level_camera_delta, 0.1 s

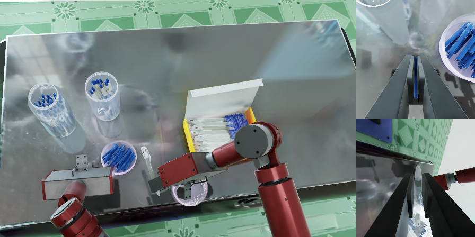R 34 751 132, -72 65 -23, -61 -76 -23, 10. L -149 862 187, -5 88 48, 99 0 11, 4. Camera 883, 10 92 37, 99 -11 0

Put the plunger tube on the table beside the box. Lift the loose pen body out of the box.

R496503495496502501498 L500500500500500500498
